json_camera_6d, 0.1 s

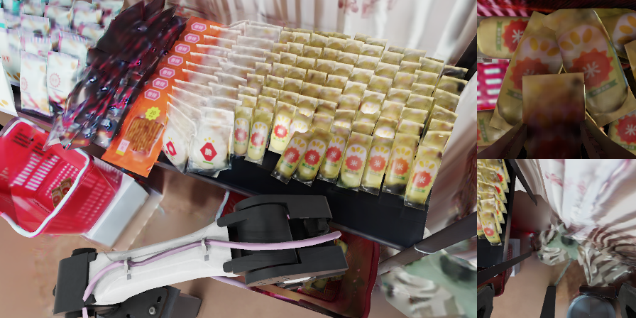R 445 5 203, 26 1 97, 95 20 -25, 90. L 153 255 803, 22 13 97, 96 17 -24, 34. Camera 1022, -15 -45 -88
{"right": {"position": [0.445, 0.005, 0.203], "rotation": [0.193, -0.980, -0.045, 0.947, 0.198, -0.252], "gripper": 0.090}, "left": {"position": [0.153, 0.255, 0.803], "rotation": [0.194, -0.977, 0.088, 0.957, 0.168, -0.237], "gripper": 0.034}}

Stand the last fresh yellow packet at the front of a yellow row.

{"right": {"position": [0.445, 0.005, 0.203], "rotation": [0.193, -0.980, -0.045, 0.947, 0.198, -0.252], "gripper": 0.090}, "left": {"position": [0.140, 0.229, 0.754], "rotation": [0.155, -0.988, -0.022, 0.943, 0.155, -0.294], "gripper": 0.032}}
